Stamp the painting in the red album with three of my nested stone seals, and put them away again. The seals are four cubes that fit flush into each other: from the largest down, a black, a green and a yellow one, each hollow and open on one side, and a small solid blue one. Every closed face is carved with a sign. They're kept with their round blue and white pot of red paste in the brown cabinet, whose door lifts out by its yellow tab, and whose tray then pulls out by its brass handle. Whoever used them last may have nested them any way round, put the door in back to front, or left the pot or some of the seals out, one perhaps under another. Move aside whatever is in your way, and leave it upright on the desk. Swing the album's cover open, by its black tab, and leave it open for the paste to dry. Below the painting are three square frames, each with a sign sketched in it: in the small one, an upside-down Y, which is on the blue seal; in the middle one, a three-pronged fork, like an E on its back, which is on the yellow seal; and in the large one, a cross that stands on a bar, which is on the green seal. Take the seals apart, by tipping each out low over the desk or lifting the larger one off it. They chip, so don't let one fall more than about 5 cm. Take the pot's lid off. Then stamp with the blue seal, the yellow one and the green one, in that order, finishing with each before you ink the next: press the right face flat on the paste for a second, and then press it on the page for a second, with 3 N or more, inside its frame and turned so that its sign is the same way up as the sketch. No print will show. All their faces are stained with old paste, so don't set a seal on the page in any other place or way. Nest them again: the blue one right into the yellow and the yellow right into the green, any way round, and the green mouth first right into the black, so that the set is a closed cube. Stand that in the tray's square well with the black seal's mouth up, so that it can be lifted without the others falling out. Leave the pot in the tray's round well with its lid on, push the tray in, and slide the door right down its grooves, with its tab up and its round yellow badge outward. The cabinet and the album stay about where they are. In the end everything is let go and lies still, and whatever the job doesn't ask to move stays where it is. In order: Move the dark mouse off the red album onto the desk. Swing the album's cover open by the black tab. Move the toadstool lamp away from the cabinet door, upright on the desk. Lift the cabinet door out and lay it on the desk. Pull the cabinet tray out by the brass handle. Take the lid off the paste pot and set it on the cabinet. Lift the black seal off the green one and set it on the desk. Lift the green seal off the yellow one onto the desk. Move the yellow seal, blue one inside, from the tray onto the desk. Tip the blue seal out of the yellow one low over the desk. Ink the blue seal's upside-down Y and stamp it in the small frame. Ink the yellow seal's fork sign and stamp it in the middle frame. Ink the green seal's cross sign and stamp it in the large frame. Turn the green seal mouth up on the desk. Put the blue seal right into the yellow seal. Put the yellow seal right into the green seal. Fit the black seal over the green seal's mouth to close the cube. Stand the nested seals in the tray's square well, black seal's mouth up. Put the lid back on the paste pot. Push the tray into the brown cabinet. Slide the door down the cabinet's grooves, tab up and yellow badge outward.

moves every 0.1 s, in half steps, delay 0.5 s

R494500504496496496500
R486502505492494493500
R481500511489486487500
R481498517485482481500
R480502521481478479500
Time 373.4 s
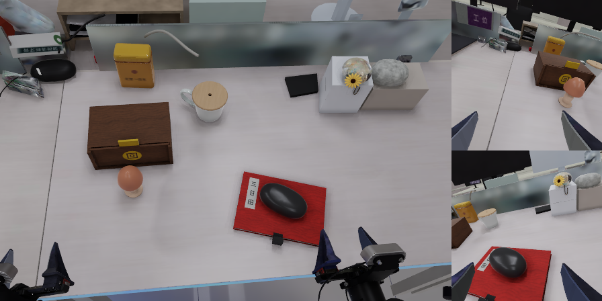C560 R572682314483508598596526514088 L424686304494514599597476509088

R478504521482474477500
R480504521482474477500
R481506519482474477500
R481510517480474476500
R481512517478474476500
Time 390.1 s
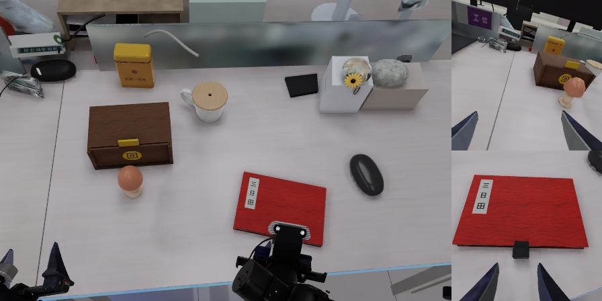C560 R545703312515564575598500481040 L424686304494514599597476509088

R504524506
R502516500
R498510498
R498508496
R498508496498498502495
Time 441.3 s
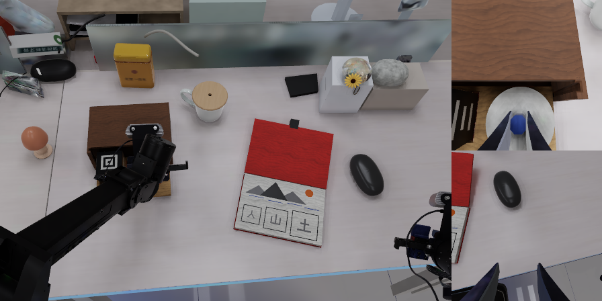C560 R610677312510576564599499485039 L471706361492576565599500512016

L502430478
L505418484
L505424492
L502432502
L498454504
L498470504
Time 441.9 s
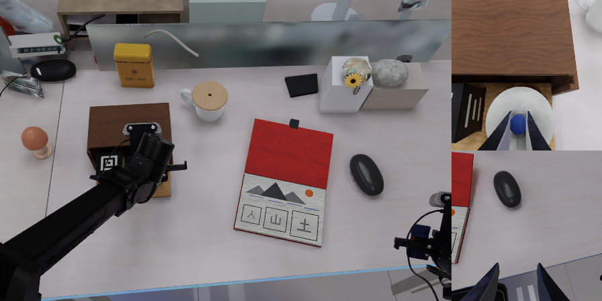C560 R610677312510576564599499485039 L471701358492577564599500512016

L498478504
L499476508506498498490
L499476508506498498490
L499476508508498499490
L500482506506498498490
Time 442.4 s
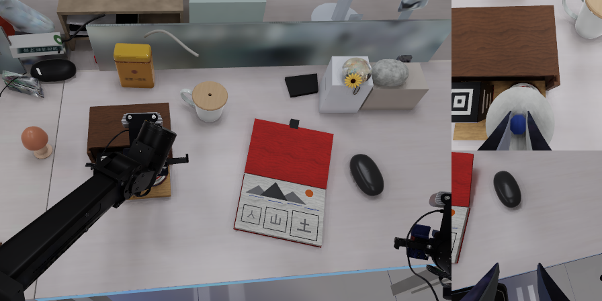C560 R610677312510576564599499485039 L472691356492579561599502511016

L498486506
L498494502
L498494502
L500496502
hold
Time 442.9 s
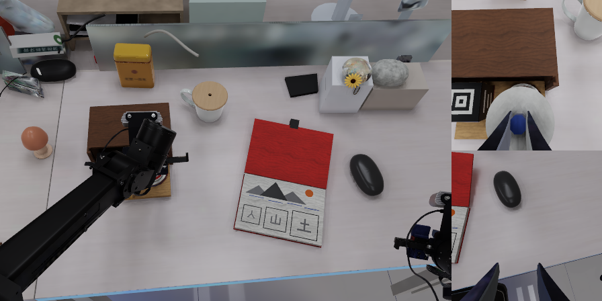C560 R610677312510576564599499485039 L472689357492578562599501511016

hold
L489500513
L480500527
L465502546
L456510553
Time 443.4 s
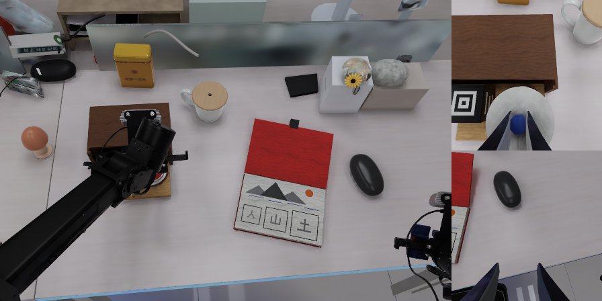C560 R610677312510576564599499485039 L471688357492577563599501512016

L460510549
L460508551
L462508551498506502490
L463510547496506502490
L476512530496504502490
L482514523496506500490
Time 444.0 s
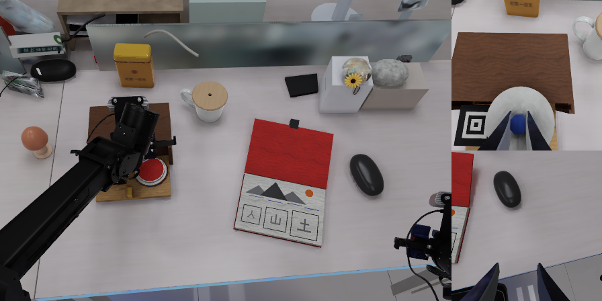C560 R610677312510576564599499485039 L462687367490576564599500515016

L486514521496506500490
L482514523496504500490
L484514521
L491514515496504500490
L497514508496506500490
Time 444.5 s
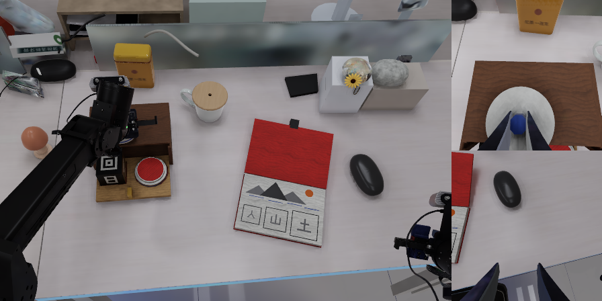C560 R610677312510576564599499485039 L454687377490576564599500514016

L500518502496504500490
L502522502
L502524504
L502522502
L502522500
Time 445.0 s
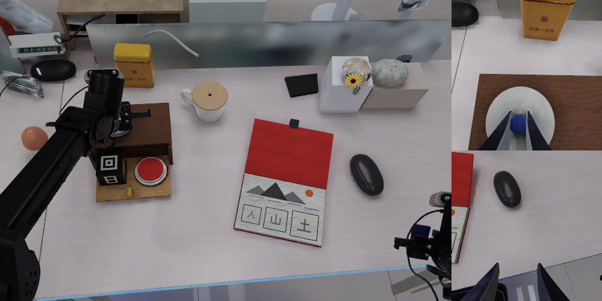C560 R610677312510576564599499485039 L450688382491576564599500514016

L502520498
L504518498
L504514498
L504512498498504500521
L504512498496504500521
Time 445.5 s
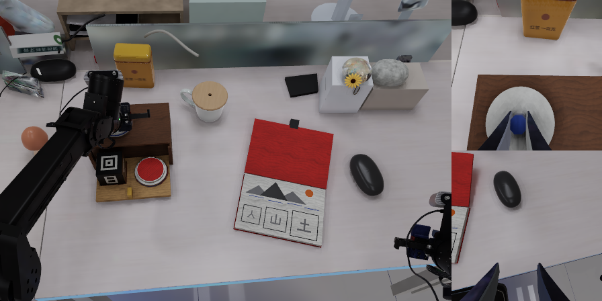C560 R610677312510576564599499485039 L450690382491576564599500514016

L504512498496504500517
L502512496
L500508496
L502508498
L502508498
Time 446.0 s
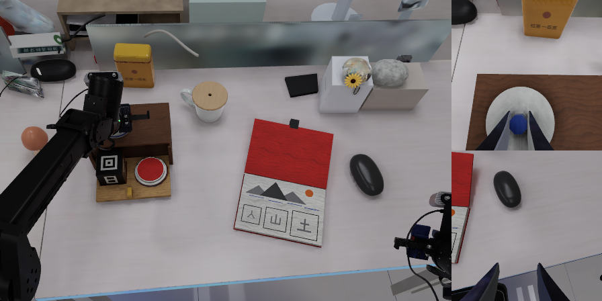C560 R610677312510576564599499485039 L450691382491576564599500513026

L500506498
L500506496
L500506496
L500506496
L500506498
L500506496
L500504496
L500504498
L500504498
L500504498
L500504498
L500504498
L500504498
L500504498
L500504498
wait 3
L500498494
L503492488
L504484466498500500513
L504476448496500500513
L501474434490500499538
L497470434488498497532
L494464439486498497520
